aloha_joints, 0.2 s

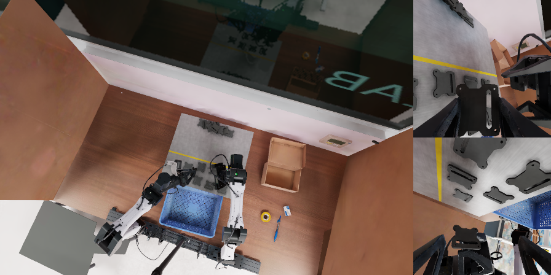R joints 12 119 117 -85 -44 72, 368 -42 229, -13 69 -71, -86 -43 -26, 78. L joints -22 75 43 9 20 -50, 359 51 229, 69 -63 -36, -13 -60 79, 39. Camera 228 -86 1475, 25 10 -96, 31 -95 -1
[-0.377, 1.303, 0.756, 0.150, 0.347, -0.865, 0.42, 0.216, 2.082, 2.047, -1.492, -0.775, 1.255, 0.84]

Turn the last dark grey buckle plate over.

[-0.409, 1.414, 0.614, 0.640, 0.358, -1.374, 0.00, 0.187, 2.165, 2.030, -1.458, -1.009, 1.518, 0.84]
